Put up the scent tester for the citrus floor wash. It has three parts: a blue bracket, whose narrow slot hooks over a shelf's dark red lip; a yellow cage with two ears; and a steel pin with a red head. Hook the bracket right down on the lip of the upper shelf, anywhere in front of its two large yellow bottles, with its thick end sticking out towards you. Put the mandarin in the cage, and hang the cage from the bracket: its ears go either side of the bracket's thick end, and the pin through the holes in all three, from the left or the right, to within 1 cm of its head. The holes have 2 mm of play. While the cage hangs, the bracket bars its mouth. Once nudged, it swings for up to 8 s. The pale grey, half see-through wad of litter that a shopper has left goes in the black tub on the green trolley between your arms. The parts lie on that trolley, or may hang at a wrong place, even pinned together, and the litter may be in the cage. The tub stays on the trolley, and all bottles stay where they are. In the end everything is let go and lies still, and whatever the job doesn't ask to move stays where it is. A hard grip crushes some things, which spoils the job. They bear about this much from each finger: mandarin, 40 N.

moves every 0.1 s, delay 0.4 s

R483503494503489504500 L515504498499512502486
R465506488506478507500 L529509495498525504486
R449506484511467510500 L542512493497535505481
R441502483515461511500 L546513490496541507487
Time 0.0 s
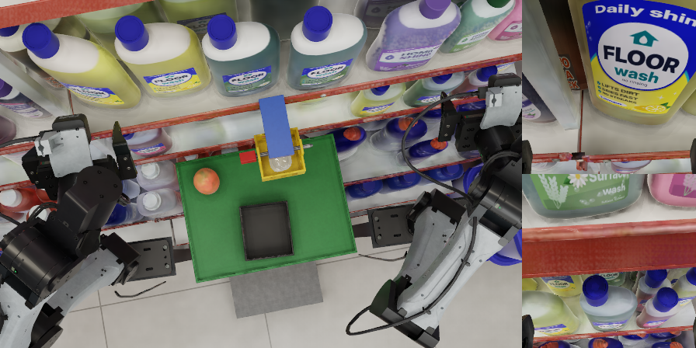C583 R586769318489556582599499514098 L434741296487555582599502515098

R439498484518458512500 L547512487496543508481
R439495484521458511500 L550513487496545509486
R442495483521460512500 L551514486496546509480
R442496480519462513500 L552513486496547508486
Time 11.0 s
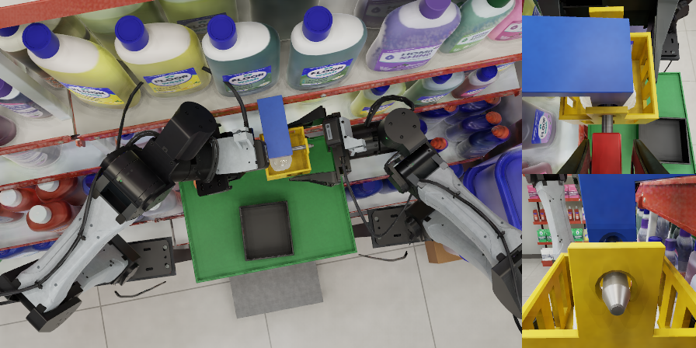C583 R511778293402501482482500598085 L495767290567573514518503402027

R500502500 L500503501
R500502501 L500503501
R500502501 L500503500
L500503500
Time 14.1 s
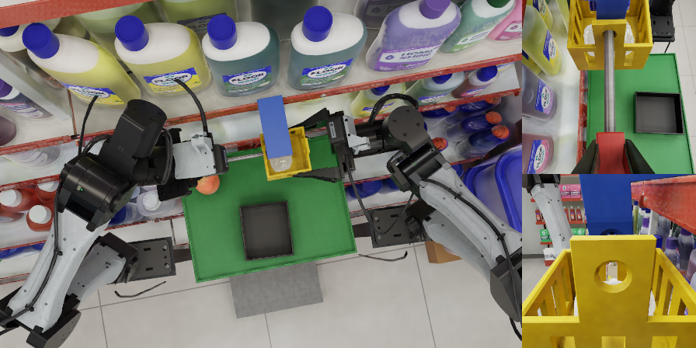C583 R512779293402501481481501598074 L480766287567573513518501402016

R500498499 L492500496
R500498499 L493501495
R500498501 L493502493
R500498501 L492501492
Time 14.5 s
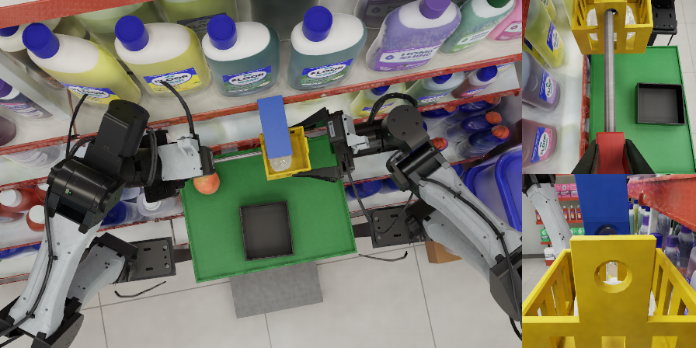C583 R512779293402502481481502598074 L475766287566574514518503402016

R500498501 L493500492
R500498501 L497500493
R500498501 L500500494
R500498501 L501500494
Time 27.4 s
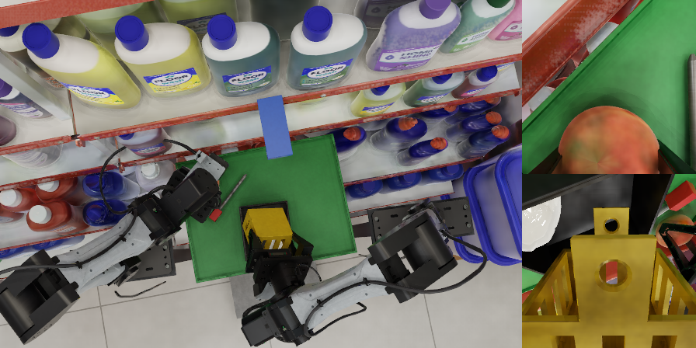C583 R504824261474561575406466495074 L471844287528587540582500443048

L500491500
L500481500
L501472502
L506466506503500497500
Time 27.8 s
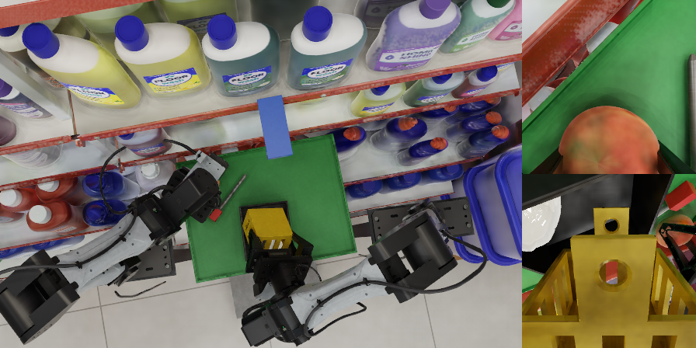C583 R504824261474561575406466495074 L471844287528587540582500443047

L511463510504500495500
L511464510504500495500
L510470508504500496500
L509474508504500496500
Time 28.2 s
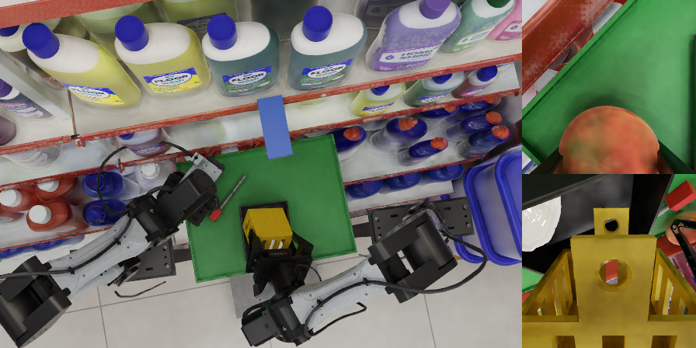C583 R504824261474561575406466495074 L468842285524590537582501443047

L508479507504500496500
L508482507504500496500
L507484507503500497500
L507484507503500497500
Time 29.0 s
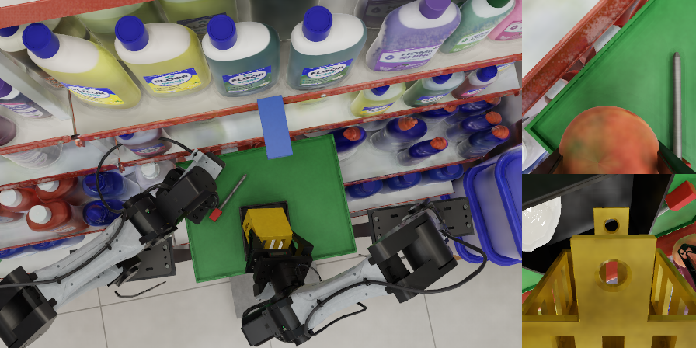C583 R504824261474561575406466495074 L469835286525589537582501443048

L501496502
L501498501
hold
hold
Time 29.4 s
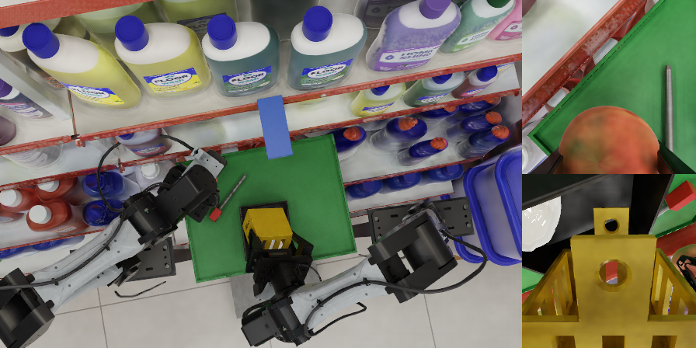C583 R504824261474561575406466495074 L471832287527588539582500443048

hold
R501488504491501504490
R503475508482501508490
R503469509473503512490
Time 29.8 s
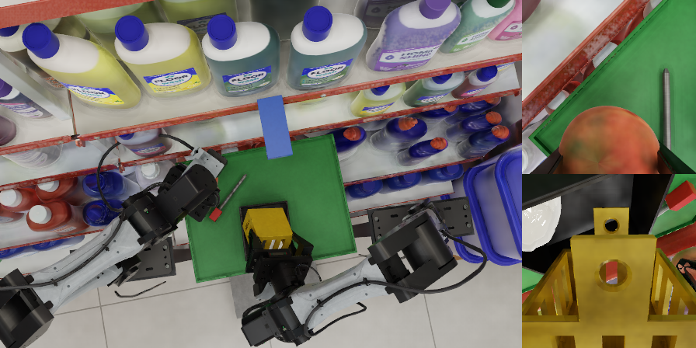C583 R504824261474561575406466495074 L471831287528587540582500443048

R502471507469503513490
R504486503468503511490
R505497500467503510490
R504501497466504511490 L501479494503505496500
R503501495465504512490 L502459487506511492500
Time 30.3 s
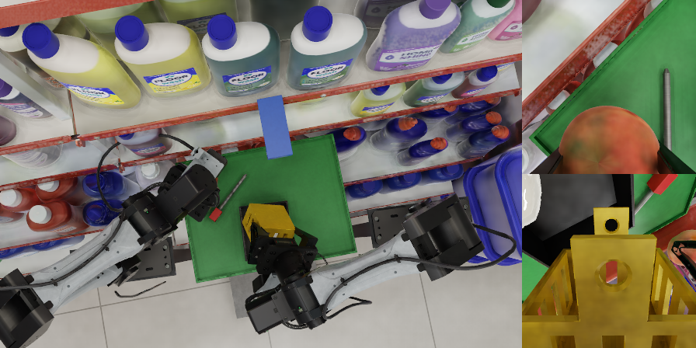C583 R505816264469571563411455506074 L471831287528587540582500443047

R503501493464504513490 L510442483510517487500
R502500491463504514490 L518439479511522485500
R501499489463504514490 L524447473510524487500
R500498487462504515490 L528452470509524488500
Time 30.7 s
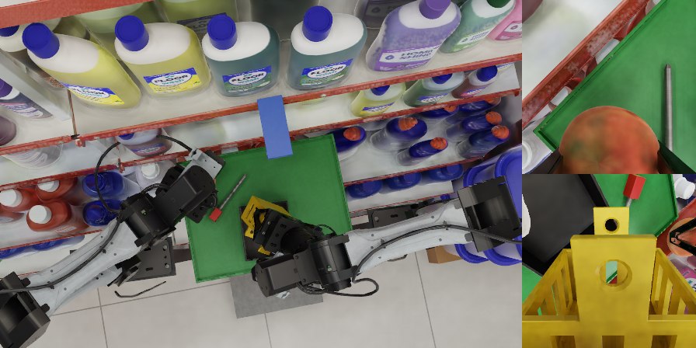C583 R506814267461582541420447530074 L469828286528587541582500442047

R500498486461504515490 L533458467509524489500
R500497486460504516490 L535462466509523489500
R499495485460504516490 L535471468509520490500
R499494484459504516490 L534475472509517490500
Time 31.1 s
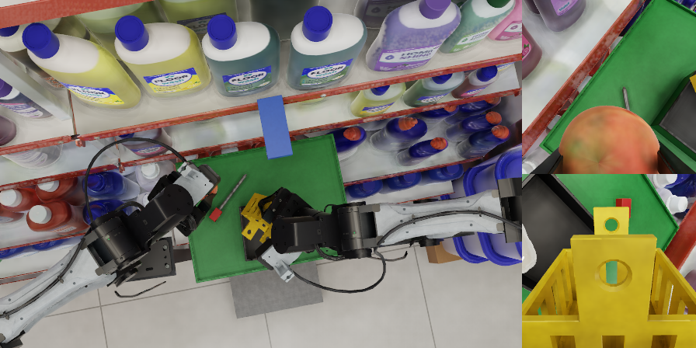C583 R506814269449584516433449554074 L474808281549574545570497428047

R498492484459504516490 L527486478508512492500
R499492484459503516490 L522492482507509493500
R499491484462502514490 L515501488505506497500
R501491484465501512490 L510510491504504500500
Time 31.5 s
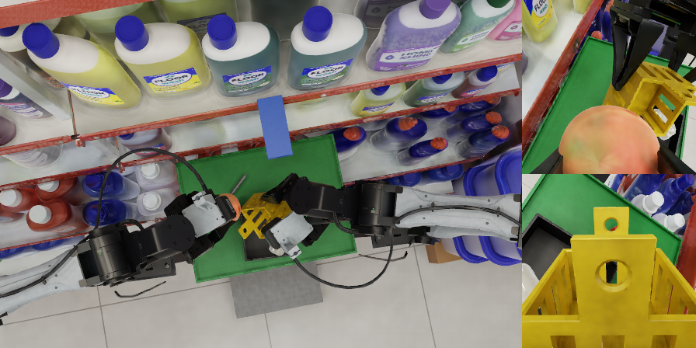C583 R506815270434575494448461576074 L486796269570562536548496412047

R501491485472500509490 L505515495502502502500
R502492488477499506490 L502517497502502504500
R502493490484498504490 L501516499501501504500
R501493492490498503490 L501515498501501504500
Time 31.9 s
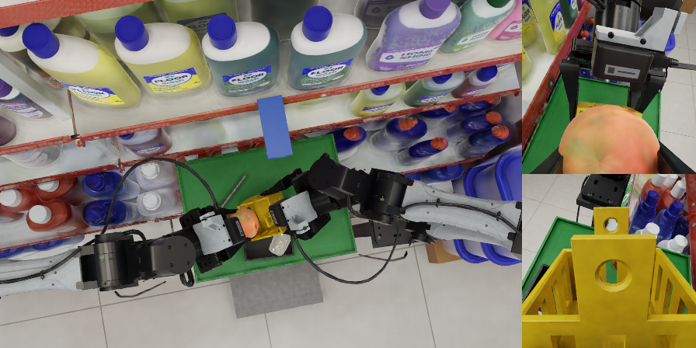C583 R504814269420556478461481590074 L493789263580550532538497408047

R501494493493497502490 L501515498501502504500
R500493494496497502490 L502515498500502504500
R500493495497497502490 L501512498500502503500
R500493496498497503490 L501507498
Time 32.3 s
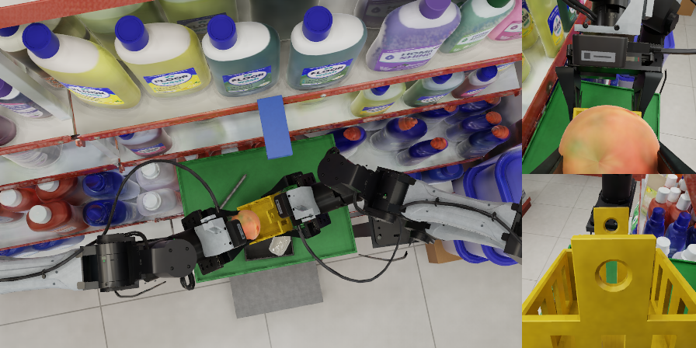C583 R504814268416546470465496594074 L493789263581550532538498408047

R500494497498498502490 L501503498
R500495498 L501501498
R500497499
hold
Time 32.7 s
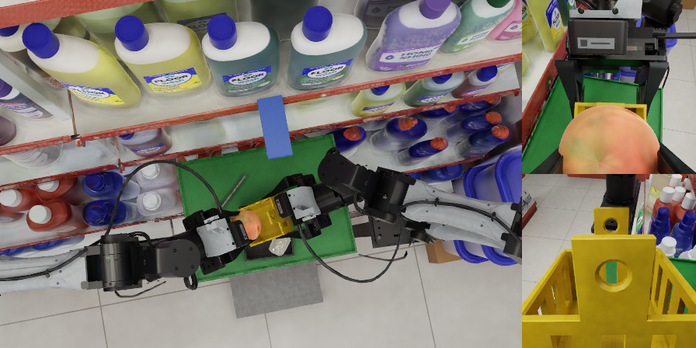C583 R505814267417545468464500593074 L493792263579552532538500407047

hold
hold
hold
hold
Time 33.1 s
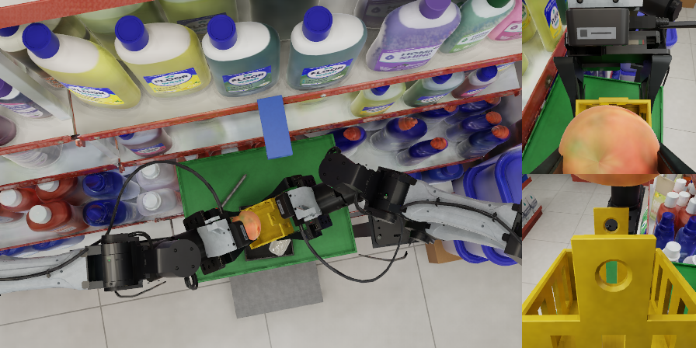C583 R505812266417543466462501593074 L494793263579552532537500407047

L503507502
L506515502501500499500
L507521502
L506524503501501500500
L506521503
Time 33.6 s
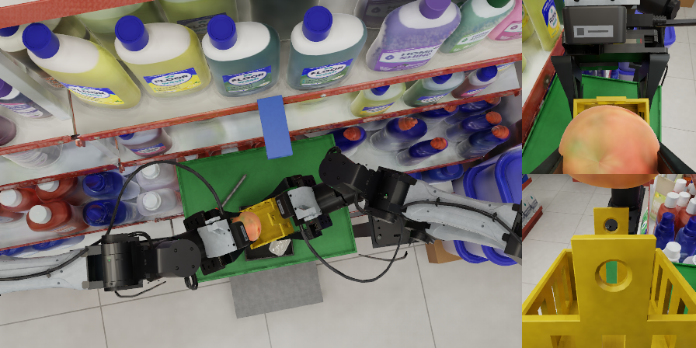C583 R505812266417543466462501593074 L494793262580552531536500407047

L505519503
L505516503
L504514503
L502511504
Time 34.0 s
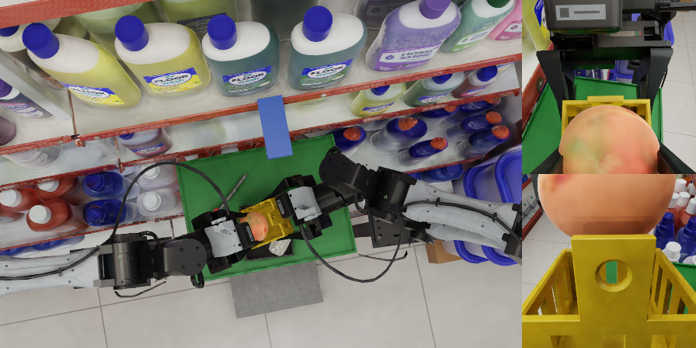C583 R505812266417543466462501593074 L497799263581549531535500406047

L501509503
L501504503
L501504503
L500503503
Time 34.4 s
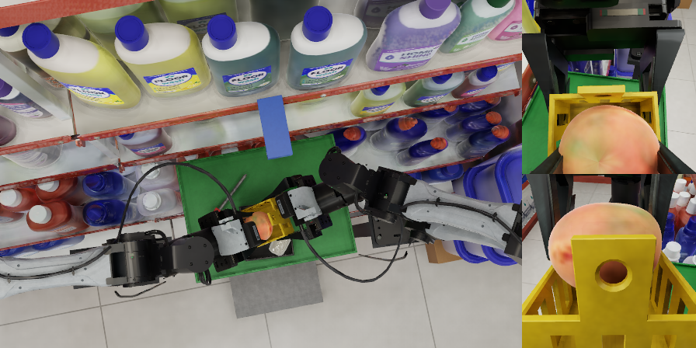C583 R505812266417543466462501593074 L499805263581550530535500406047

L500501502
L500500502
L500500502
L500500502500499499514
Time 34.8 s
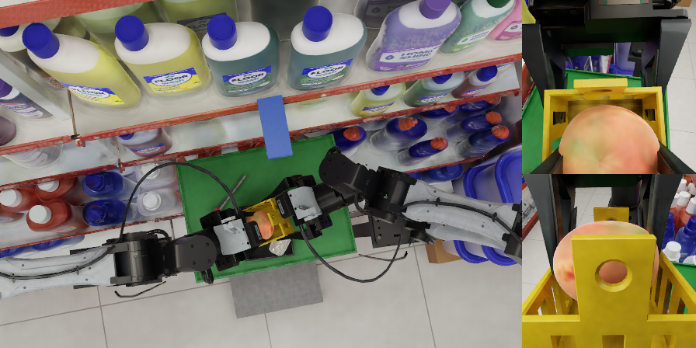C583 R505812266417543466462501593074 L500807263581551530535500406047

L500499502500499499512
L499500501500499500506
R498498502
R498498501
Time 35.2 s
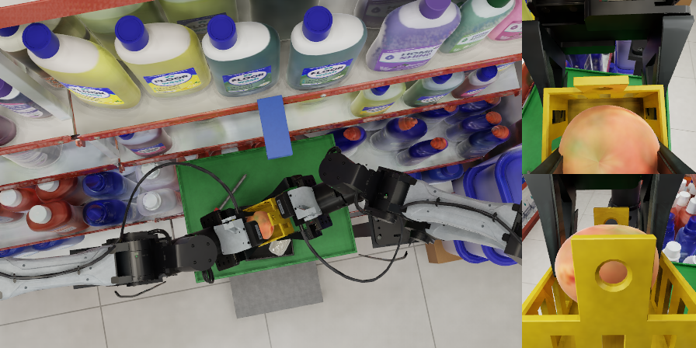C583 R505812266417543466462501593074 L500807263581551530535501406050

R498498501
R498498501 L496492498
R498498501 L492484497
R499498500 L491476497
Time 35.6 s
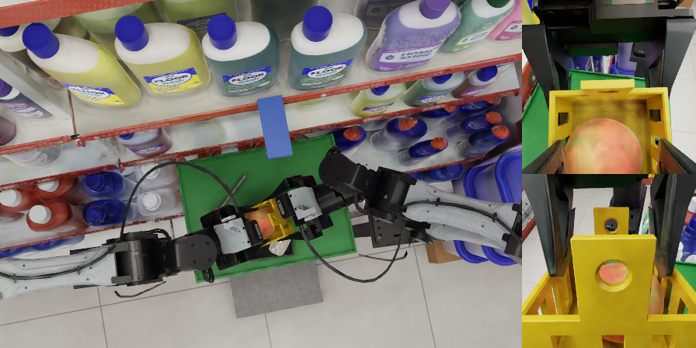C583 R505813266417544465462502593074 L500807264581550531535501406057

R499498499 L494467496500500496500
R501500498 L497465496500500495500
R501501497 L497468496500500495500
R501501497 L482479498497493501495
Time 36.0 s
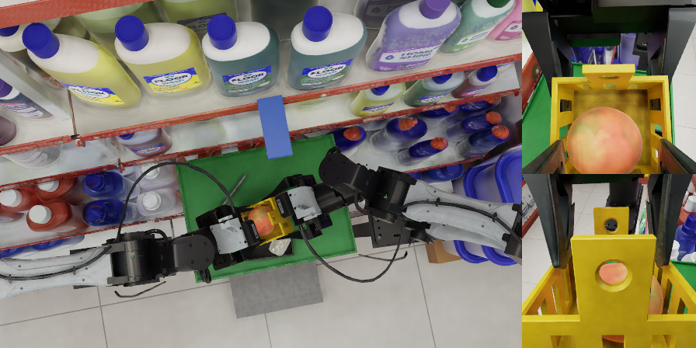C583 R505812266416544467463500593074 L497807264579553531536502407058

R501501498 L466488499493486506495
R508494505498501504490 L461498504491479507493
R515487512497502509490 L465504509491475505493
R520479516496504512490 L472520513490473505493
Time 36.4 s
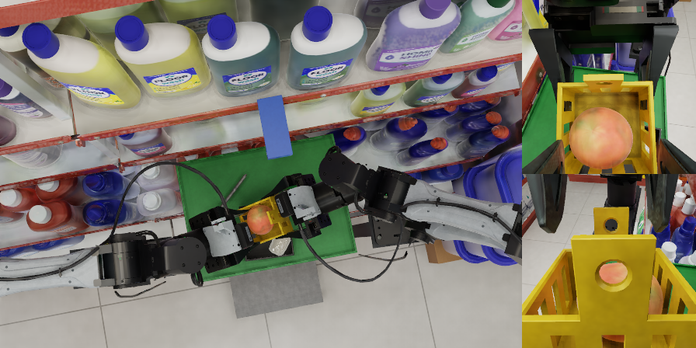C583 R504812267416544467464500593074 L494802262579554530535502406057

R522480513494503512490 L477533514490472506493
R519478510492502512490 L481549514490473508493
R516475509490502512490 L480564514490473513493
R512473506489501511490 L485559512491476511493
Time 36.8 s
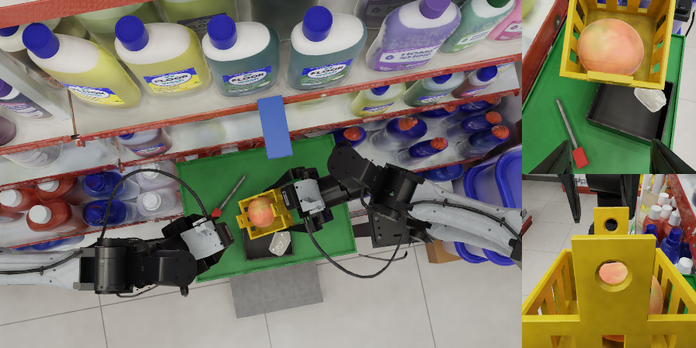C583 R506807271411536472468496595074 L481806261565568535548500412047

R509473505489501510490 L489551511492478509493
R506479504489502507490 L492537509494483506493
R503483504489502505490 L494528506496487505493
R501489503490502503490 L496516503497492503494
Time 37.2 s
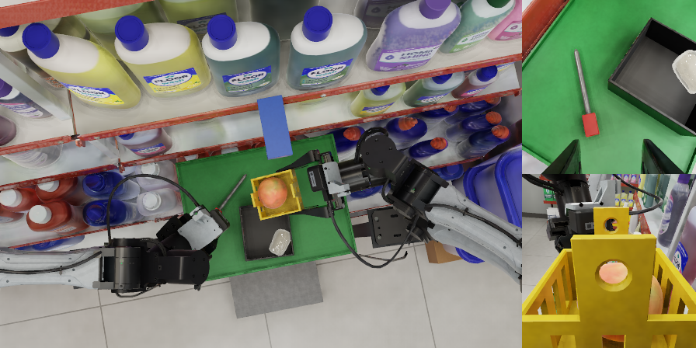C583 R510793278404517477476492597074 L475822264547579541567498426037

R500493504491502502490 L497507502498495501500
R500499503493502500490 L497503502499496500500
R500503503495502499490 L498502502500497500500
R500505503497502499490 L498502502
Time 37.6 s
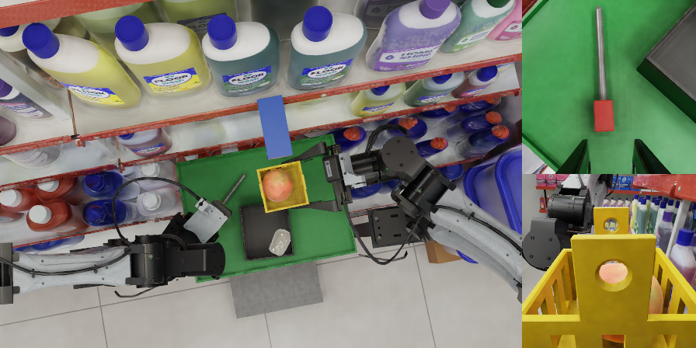C583 R511783280402504479478494597074 L473835266533585542578501437027

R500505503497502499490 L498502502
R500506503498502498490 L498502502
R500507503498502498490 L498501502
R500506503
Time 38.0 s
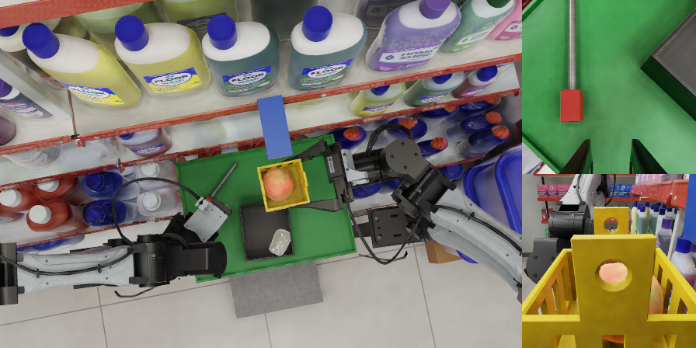C583 R511780280402500479479498598074 L473836266532585542579501439025

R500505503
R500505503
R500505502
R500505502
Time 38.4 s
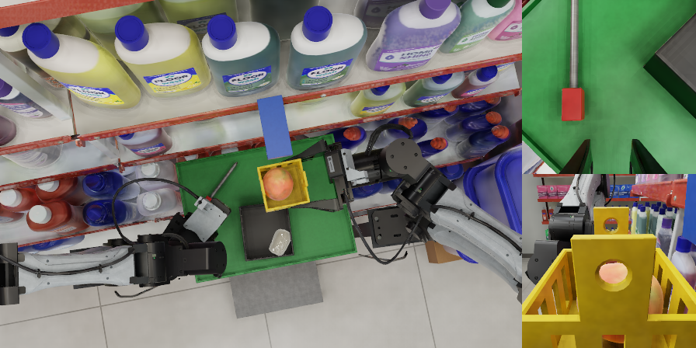C583 R511780280402500479479499598074 L473836266531585542580500440025

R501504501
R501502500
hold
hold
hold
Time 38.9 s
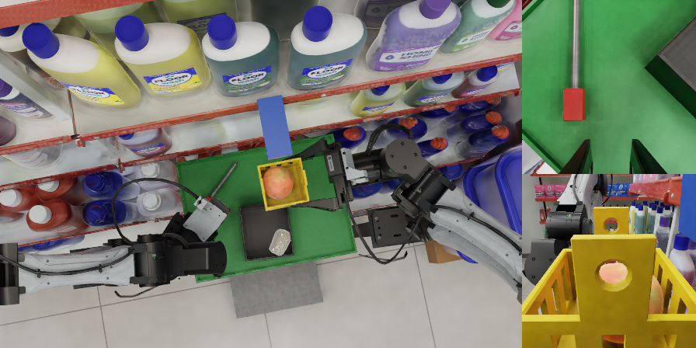C583 R511781280402501480480500598074 L473836266531585542580501440025

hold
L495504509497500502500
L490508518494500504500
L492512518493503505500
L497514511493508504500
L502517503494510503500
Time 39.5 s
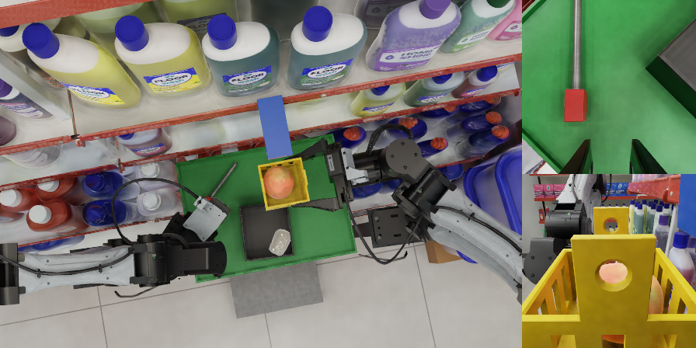C583 R511781280402501480480500598074 L472836267530585543581501442025

L504518499495509502500
L506516497496508502500
L506515498497506501500
L505513498497505501500
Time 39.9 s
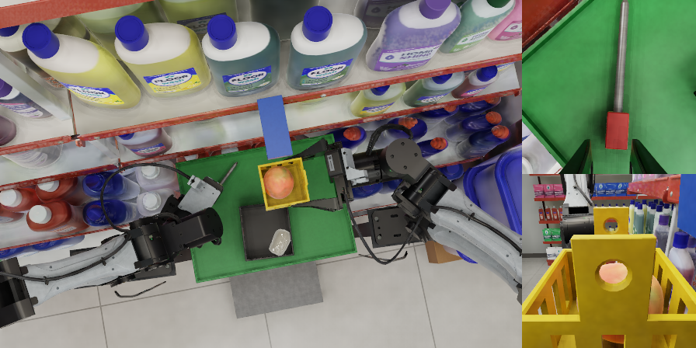C583 R511781280402501480480500598074 L469839275524588542585501447025

L503511497497505501500
L504507497497505500500
L504505496497504500500
L504503495497504500500
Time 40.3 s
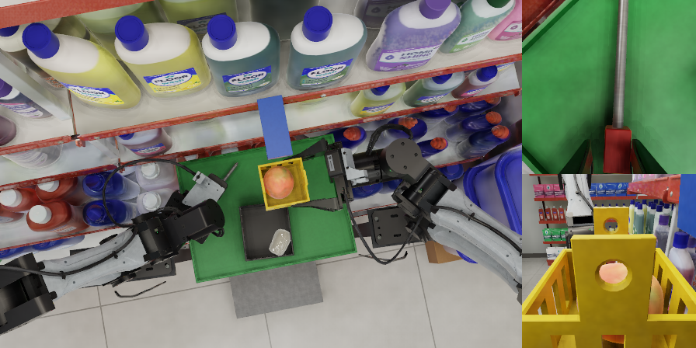C583 R511781280402501480480500598074 L470844277525588539583501444025

L504502496498504500500
L504501496498504499500
L504501496498504499500
L504501496498503499500
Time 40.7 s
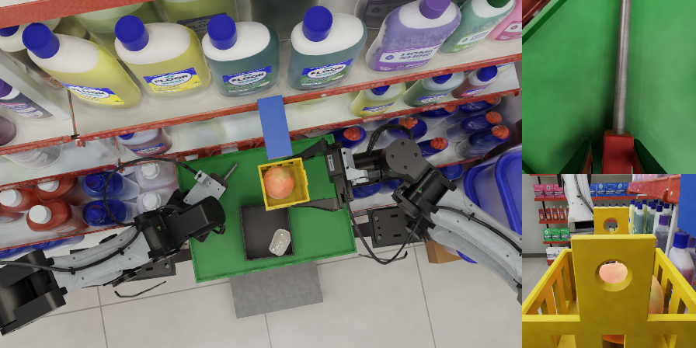C583 R511781280402501480480500598074 L470846277524589538583502444025

L503501496498503499500
L502501497
L501501498
hold
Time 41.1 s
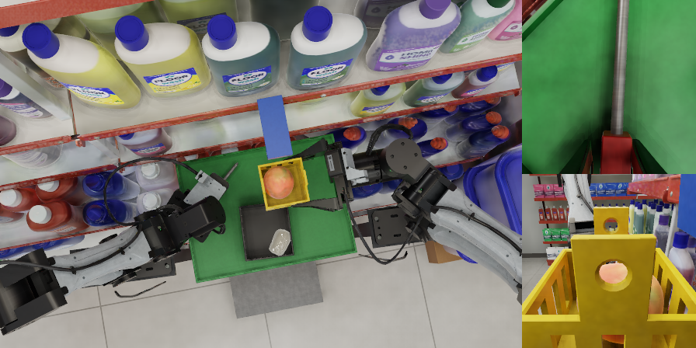C583 R511781280402501480480500598074 L470847277525589538582502443025

hold
hold
L500500499500500500475
L499501499500500500475
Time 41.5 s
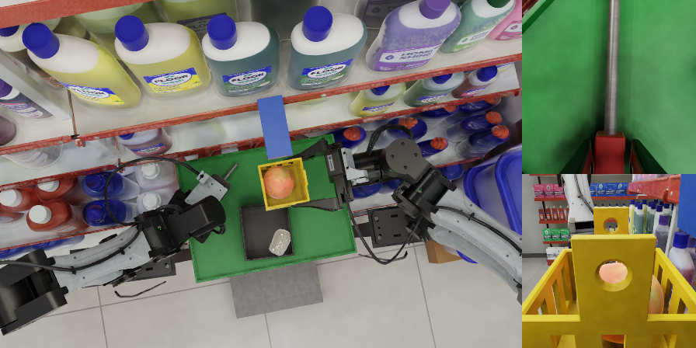C583 R511781280402501480480500598074 L471847277526589537581501441025

L499500499500499500485
L499501499500499501485
L499500499500499500485
L499490500
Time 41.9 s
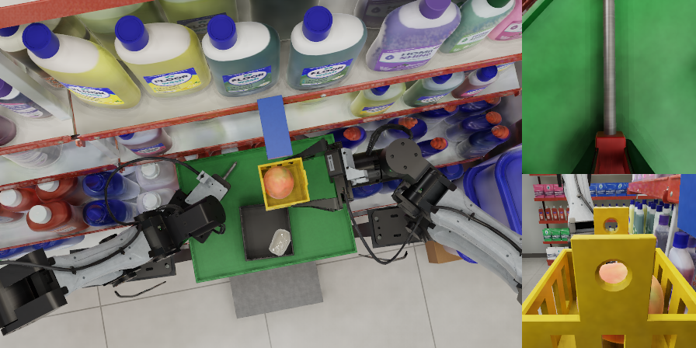C583 R511781280402501480480500598074 L471847277526589536581500441015

L499480500
L501464503502503500490
L507451508505507499490
L511435514510514498490
L510426517514520499490
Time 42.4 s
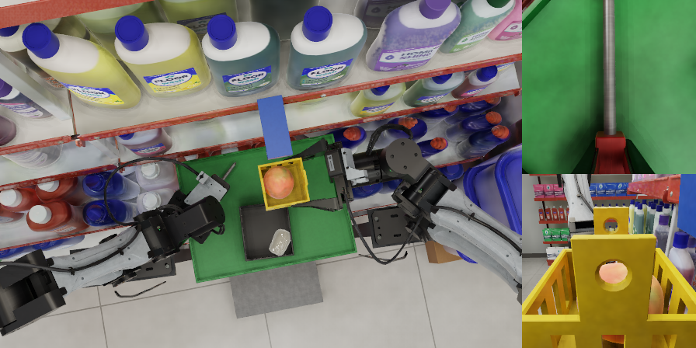C583 R511781280402501480480500598074 L469846276525590535581501441015

L504418518518527502490
L500413517521531504490
L497409516524533506490
L496408514526533507490
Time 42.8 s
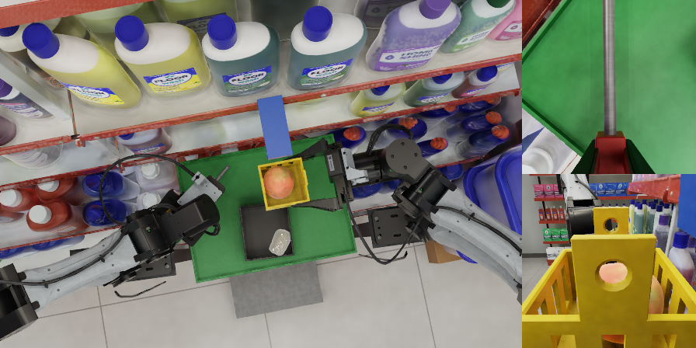C583 R511781280402501480480500598074 L466835275522592534576506435016

L494408513528531508490
L492408513530529509490
L493412514530524509490
L494416514529521509490
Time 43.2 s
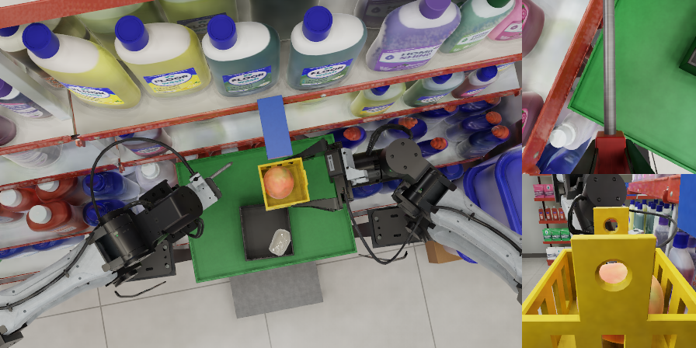C583 R511781280402501480480500598074 L464811278527587541554521419016

L499430513525515507490
L504443512521512507490
L507462510514507506490
L508472508510503504490
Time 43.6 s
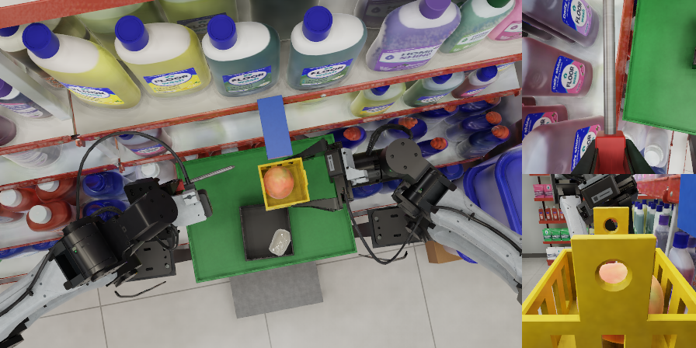C583 R511781280402501480480500598074 L463785281536577552528545415016

L506479506508501501490
L505482505506499499490
L501482504506499498490
L501482504505498497490
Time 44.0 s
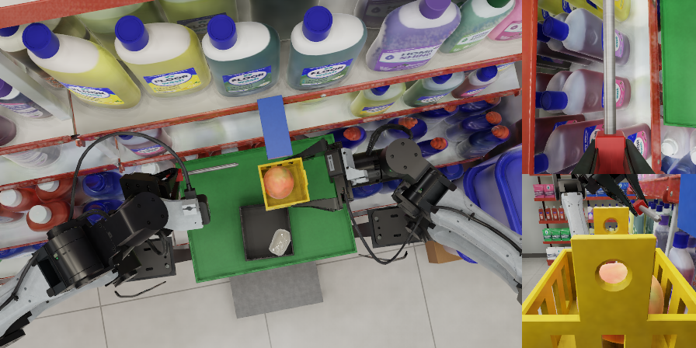C583 R511781280402501480480500598074 L465771284538571560514559421016

L500482504505498497490
L500482503505499496490
L499483503504499496490
L499483503504499496490
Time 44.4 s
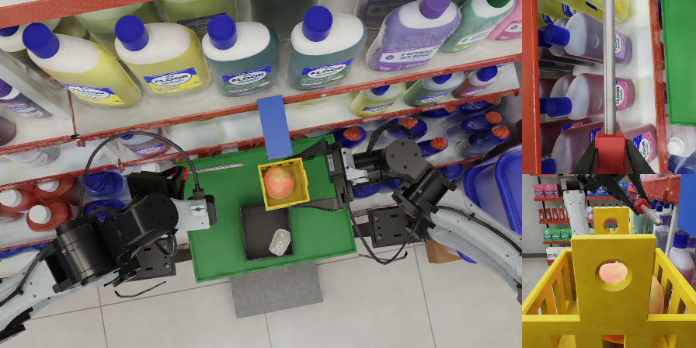C583 R511781280402501480480500598074 L466771284537571560511561422016

L500486503504499497490
L499491502503499498490
L500495501
L500497500
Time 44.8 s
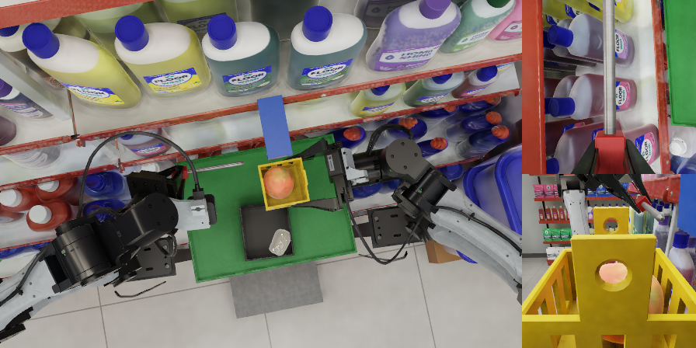C583 R511781280402501480480500598074 L466769284537570561512562422016

hold
hold
hold
hold
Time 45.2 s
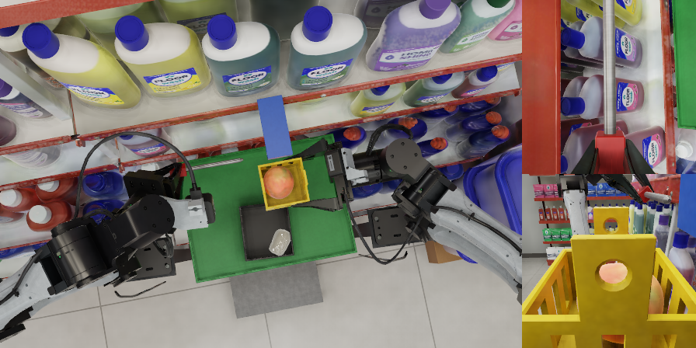C583 R511781280402501480480500598074 L466767285538567563513564424016

R498497511 L502501500
R497493521500499500490 L503503501500499500490
R497489526 L503504501
R496484524501497501490 L503506501499497500490
R498481516502496503490 L505507502499497500490
R499481511503495503490 L507507503498497500490
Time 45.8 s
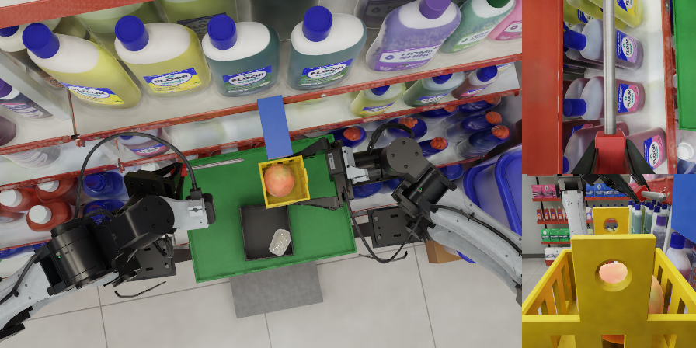C583 R511782283402501482482500598074 L467766285538567564513564425016

R501485506502496503490 L507508503498498501490
R503486503502496503490 L507508502
R502487501502497502490 L505507501
R501489500501497501490 L502506501
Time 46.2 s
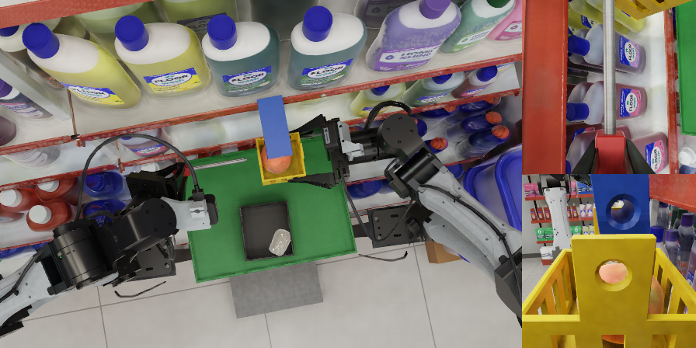C583 R510782292401503483483503599074 L468765285539565565515565426016

R500488500502498502490 L500506501
R499488500502498502490 L500505501
R499488501502499502490 L500506501
R499488501502499502490 L500506501
